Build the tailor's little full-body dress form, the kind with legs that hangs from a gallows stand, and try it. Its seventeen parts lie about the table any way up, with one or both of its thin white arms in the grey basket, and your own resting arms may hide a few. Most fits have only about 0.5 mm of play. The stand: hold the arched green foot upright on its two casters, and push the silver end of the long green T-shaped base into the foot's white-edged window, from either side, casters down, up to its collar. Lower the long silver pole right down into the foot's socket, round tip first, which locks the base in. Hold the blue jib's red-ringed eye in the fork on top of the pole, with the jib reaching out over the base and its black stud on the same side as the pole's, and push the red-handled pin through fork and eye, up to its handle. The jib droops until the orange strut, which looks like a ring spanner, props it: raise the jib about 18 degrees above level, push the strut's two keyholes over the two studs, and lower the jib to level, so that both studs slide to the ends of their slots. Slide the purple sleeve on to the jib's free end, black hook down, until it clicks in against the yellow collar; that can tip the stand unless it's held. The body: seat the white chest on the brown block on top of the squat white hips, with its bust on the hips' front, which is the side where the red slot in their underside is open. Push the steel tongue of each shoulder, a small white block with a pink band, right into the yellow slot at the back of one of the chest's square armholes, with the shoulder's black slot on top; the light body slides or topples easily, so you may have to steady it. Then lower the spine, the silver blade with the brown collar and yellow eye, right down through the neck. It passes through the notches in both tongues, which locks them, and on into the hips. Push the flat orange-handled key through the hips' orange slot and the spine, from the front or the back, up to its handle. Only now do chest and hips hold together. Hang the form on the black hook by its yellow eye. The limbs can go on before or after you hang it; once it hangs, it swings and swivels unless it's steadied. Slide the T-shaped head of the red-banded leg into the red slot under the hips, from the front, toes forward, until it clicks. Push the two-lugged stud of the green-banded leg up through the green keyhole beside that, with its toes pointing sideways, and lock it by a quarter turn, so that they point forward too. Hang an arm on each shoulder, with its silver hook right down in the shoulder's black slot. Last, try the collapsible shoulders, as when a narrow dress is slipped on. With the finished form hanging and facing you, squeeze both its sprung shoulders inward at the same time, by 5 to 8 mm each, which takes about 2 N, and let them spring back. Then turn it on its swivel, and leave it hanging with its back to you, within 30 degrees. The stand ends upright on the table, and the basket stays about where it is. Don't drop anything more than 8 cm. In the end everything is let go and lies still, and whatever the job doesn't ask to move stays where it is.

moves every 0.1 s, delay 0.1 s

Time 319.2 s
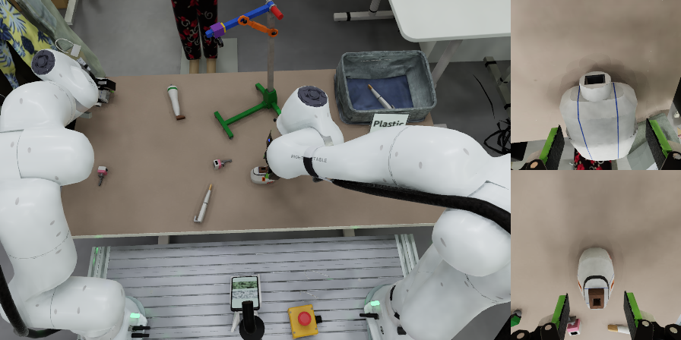C564 R509759380474597499503500400062e593640300 L367769465504589545400501508084e395662336

L501500500500500500460
L500500500500500500460
L500500500500500500460
L500500500500500500460
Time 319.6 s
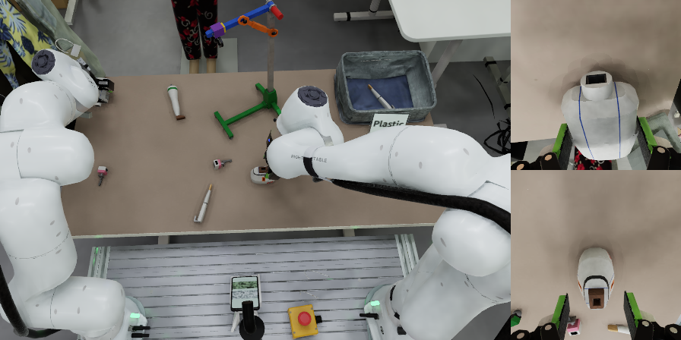C564 R509759380474597499503500400062e593640300 L367769466504589545400501508068e395661336

L500500500500500500460
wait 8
R492488503504494502500 L500490500
R483476507507487504500 L500480500
R475460509511481506500 L504475499500504502490
